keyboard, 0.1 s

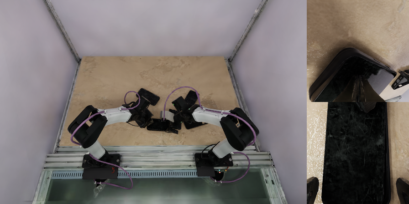R 94 940 378, -51 86 3, 9 2 100, 87. L -2 940 396, 52 85 11, 64 -47 60, 0. Camera 970, 1 87 49, 100 -1 0

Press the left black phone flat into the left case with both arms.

R> f1
